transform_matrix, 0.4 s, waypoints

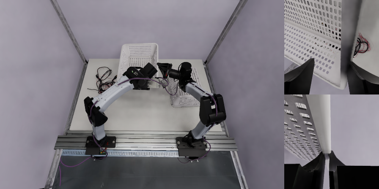R 447 -77 287, 34 94 -4, -7 7 99, 8. L 327 68 274, 57 -3 -82, -82 4 -58, 49. Camera -174 28 972, 50 0 -87, 1 -100 0
right matrix: -0.938 -0.070 0.339 0.447 0.334 0.071 0.940 -0.077 -0.090 0.995 -0.043 0.287; gripper: 0.008
left matrix: -0.051 -0.817 0.575 0.327 -0.999 0.038 -0.035 0.068 0.007 -0.576 -0.817 0.274; gripper: 0.049

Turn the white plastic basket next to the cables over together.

right matrix: -0.946 -0.105 0.307 0.440 0.303 0.058 0.951 -0.075 -0.117 0.993 -0.023 0.296; gripper: 0.000
left matrix: -0.059 -0.817 0.574 0.311 -0.998 0.059 -0.019 0.069 -0.019 -0.574 -0.819 0.282; gripper: 0.050
